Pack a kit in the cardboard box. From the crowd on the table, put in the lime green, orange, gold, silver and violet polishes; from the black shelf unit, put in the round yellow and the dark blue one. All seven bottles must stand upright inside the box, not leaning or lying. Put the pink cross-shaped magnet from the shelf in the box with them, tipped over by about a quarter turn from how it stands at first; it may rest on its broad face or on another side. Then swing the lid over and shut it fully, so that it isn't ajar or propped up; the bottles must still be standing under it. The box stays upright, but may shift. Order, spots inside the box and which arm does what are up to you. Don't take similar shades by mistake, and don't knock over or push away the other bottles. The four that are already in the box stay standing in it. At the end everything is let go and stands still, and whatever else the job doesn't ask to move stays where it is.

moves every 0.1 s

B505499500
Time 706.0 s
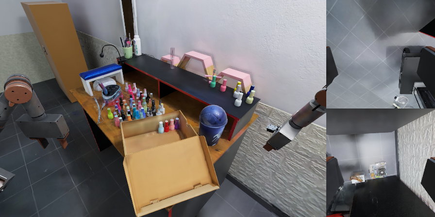C537 R616628355501596527579483559072e658610300 L388628354498600497600502497072e351605313 E500537

B509497500
B514495500
B517494500
B518493500
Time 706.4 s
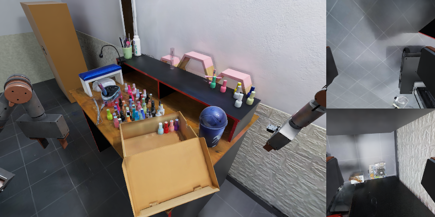C537 R614629358501596527578483560072e657612304 L386629354498600497600502499072e350606312 E500537

B518493500
B518493500
B518493500
B518493500
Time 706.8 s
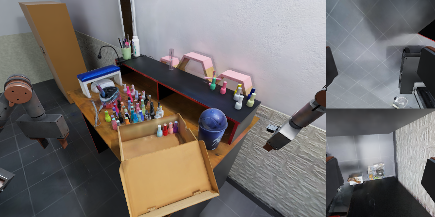C537 R614630359501596527578483560072e656612305 L386630356498600497600502498072e349607314 E500537

B518493500
B518493500
B518493500
B518493500
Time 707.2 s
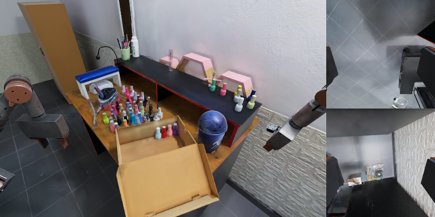C537 R616627355501596527578483560072e658610300 L388627352498600497600502498072e351604310 E500537

B518493500
B519493500
B519493500
B519493500
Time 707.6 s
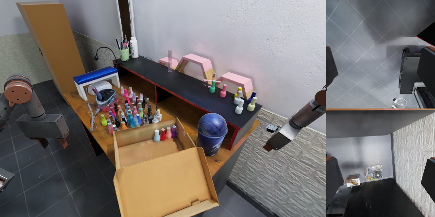C538 R614630354501596527578483559072e656612300 L386630352498600497600502498072e349607311 E500537

B518493500
B518493500
B518493500
B518493500
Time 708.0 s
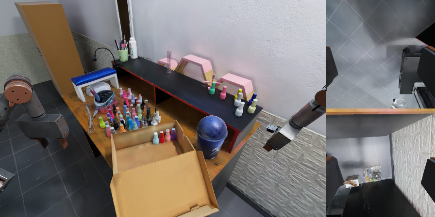C538 R615632360501596527578483560072e658614305 L387632356498600497600502498072e350609315 E500537

B518493500
B518493500
B518494500
B518494500
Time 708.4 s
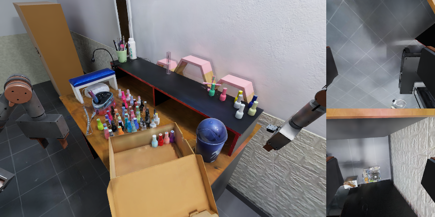C537 R615629360501596527578483560072e658612306 L387629357498600497600502499072e350607315 E500537

B518493500
B518493500
B518493500
B518493500
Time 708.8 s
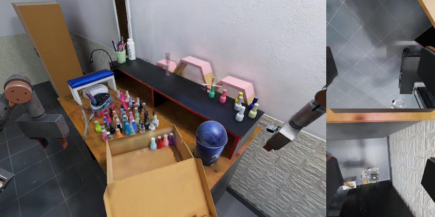C537 R615631360501596527578483560072e657613306 L387631358498600497600502498072e350608316 E500537

B513495500
B509496500
B504498500
hold
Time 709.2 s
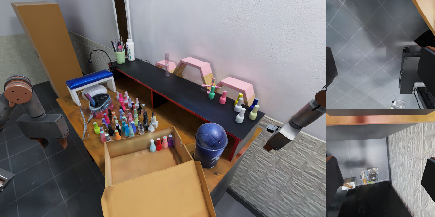C538 R613631357501596527578483560072e656613303 L385631354498600497600502498072e349608313 E500537

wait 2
L512500510501502500500
L524501520503503499500
L535502529504505499490e510482518
L543503536505507499490e515478522
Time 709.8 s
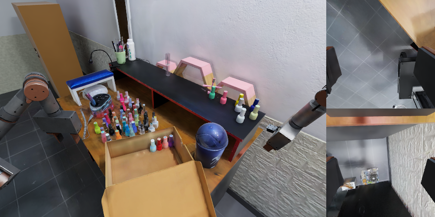C538 R613631357501596527578483560072e656613303 L398632364500600502600501493064e354604318 E500537

L544502538505507500490
L546501539505506499492
L547501539505507499491
L547502539505507499492
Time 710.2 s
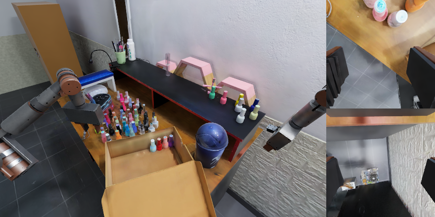C538 R613631357501596527578483560072e656613303 L417634382502600510599500483051e368598327 E500537

L547503539505507499490
L546503538505507499492
L533513526504504499495
L520523515502503500500
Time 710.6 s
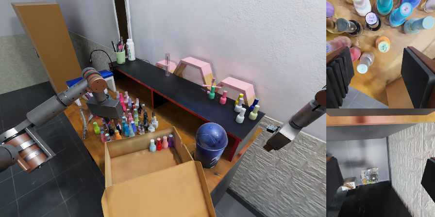C538 R613631357501596527578483560072e656613303 L434638396505599517597500475042e381595331 E500537

L509523506
L503519501
L500511500
L499502499
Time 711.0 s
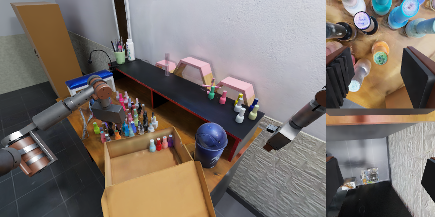C538 R613631357501596527578483560072e656613303 L435645397504599516597500474041e383597330 E500537

hold
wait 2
L501507497
L501515494
L500517496
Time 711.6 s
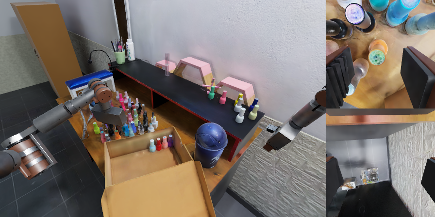C538 R613631357501596527578483560072e656613303 L436648395504599516596500473041e382600329 E500537

L499517499
L499518500500500500489
L500519499500499500489
L500512499500500500478
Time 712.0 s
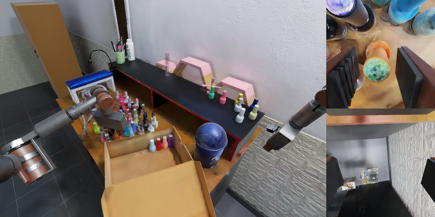C538 R613631357501596527578483560072e656613303 L436656395504599517596500474026e382603328 E500537

L500505500500500500480
L500502500500500500492
L500500500500500500493
L500500500500500500493
hold
L500485500
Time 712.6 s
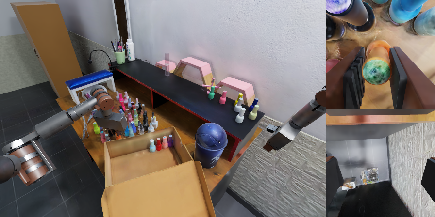C538 R613631357501596527578483560072e656613303 L435655395504599516596500474019e382602328 E500537

L500471500
L500457501
L500447501
L505443500
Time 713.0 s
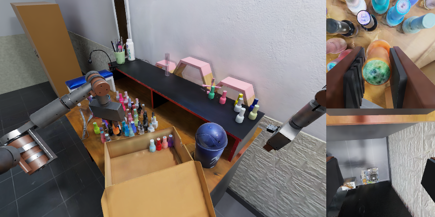C538 R613631357501596527578483560072e656613303 L435637395504599516596501473019e383594331 E500537

L508443498
L525453491
L540465484
L548483479
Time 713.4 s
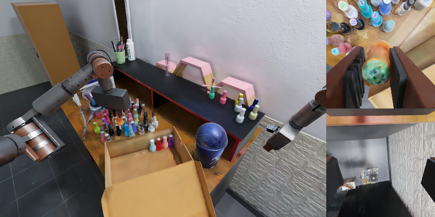C538 R613631357501596527578483560072e656613303 L447619390504599517597500474019e393586334 E500537

L553496478e543506496
L554501476e546508493
L555502475
L554501475
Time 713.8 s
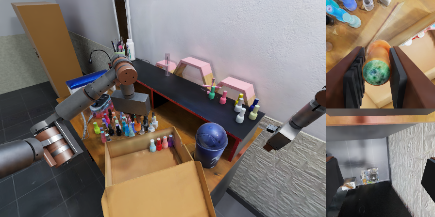C538 R613631357501596527578483560072e656613303 L470619379504599517596500474019e411587332 E500537

L554501475
L547501478
L541500481
L529500487
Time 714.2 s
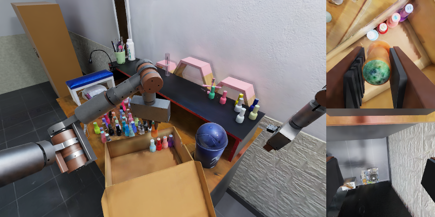C538 R613631357501596527578483560072e656613303 L489620371504599516596500473019e425585329 E500537

L519500491
L509500496
L502500499e498496502
Le497496503
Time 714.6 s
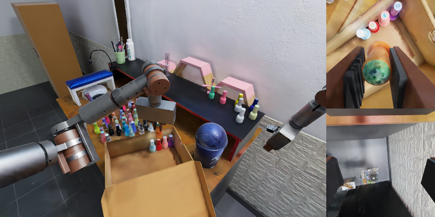C538 R613631357501596527578483560072e656613303 L493620369504599516596500473019e428584328 E500537

hold
hold
hold
L502514500
L505528499
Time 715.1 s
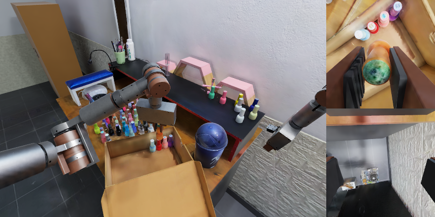C538 R613631357501596527578483560072e656613303 L494624369505598517596500473019e427586328 E500537

L504543499
L502553499
L499551498
L499545499
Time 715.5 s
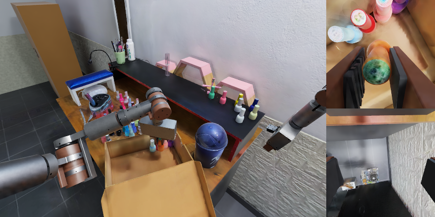C538 R613631357501596527578483560072e656613303 L495645369505598517596500474019e425596325 E500537

L499533499
L499522499
L499515500
L499512500
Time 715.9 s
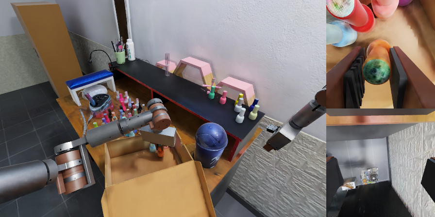C538 R613631357501596527578483560072e656613303 L495654369505599517597500474019e425601323 E500537

L500507500
L500502499
L500501500500500500519
L500501500500500500519
